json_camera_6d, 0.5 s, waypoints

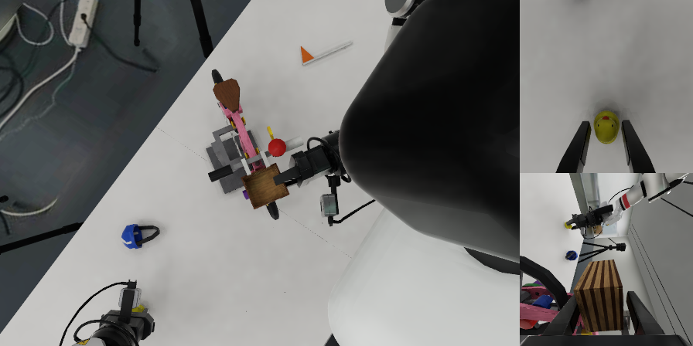R 39 17 677, -92 39 -5, -3 -22 -98, 57. L -316 357 847, 0 -17 99, 100 10 1, 41. Camera 928, 0 -16 -99
{"right": {"position": [0.039, 0.017, 0.677], "rotation": [0.388, 0.897, -0.212, -0.033, -0.217, -0.976], "gripper": 0.057}, "left": {"position": [-0.316, 0.357, 0.847], "rotation": [0.097, -0.981, -0.167, 0.995, 0.096, 0.014], "gripper": 0.041}}

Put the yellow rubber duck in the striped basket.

{"right": {"position": [0.039, 0.017, 0.677], "rotation": [0.386, 0.899, -0.207, -0.026, -0.214, -0.977], "gripper": 0.057}, "left": {"position": [-0.316, 0.357, 0.847], "rotation": [0.100, -0.980, -0.170, 0.995, 0.099, 0.013], "gripper": 0.000}}
